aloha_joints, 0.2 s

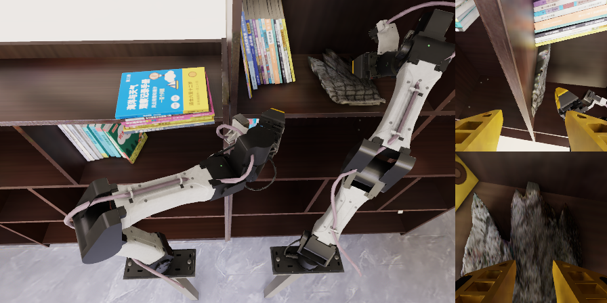R joints -31 112 138 -73 -33 -30, 442 -380 77, 77 17 -61, 22 -98 0, 31. L joints -63 78 59 8 -32 -98, 276 -118 24, 86 -49 -15, 15 -4 99, 52. Camera -166 19 549, 56 -1 -83, -3 -100 0
[-1.097, 1.358, 1.027, 0.145, -0.561, -1.709, 0.55, -0.541, 1.957, 2.411, -1.270, -0.571, -0.528, 0.33]

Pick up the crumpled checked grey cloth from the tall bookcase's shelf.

[-1.099, 1.359, 1.029, 0.144, -0.561, -1.704, 0.54, -0.537, 1.956, 2.398, -1.269, -0.584, -0.527, 0.31]
